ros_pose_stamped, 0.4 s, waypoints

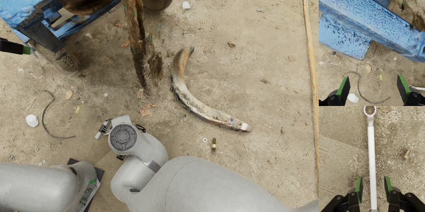R 206 150 61, 2 15 -99, 99 -11 1, 44. L 348 521 391, 48 0 -88, 2 -100 1, 88. Camera 164 -6 838, 31 10 -95, 33 -95 0
right_pose: {position: {x: 0.2055, y: 0.1495, z: 0.0610}, orientation: {x: -0.744, y: -0.664, z: -0.057, w: 0.047}}
right_gripper: {position: 0.0443}
left_pose: {position: {x: 0.3480, y: 0.5206, z: 0.3911}, orientation: {x: 0.969, y: 0.008, z: 0.249, w: 0.001}}
left_gripper: {position: 0.0876}

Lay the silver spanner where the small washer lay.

right_pose: {position: {x: 0.2050, y: 0.1537, z: 0.0195}, orientation: {x: -0.744, y: -0.664, z: -0.057, w: 0.049}}
right_gripper: {position: 0.0442}
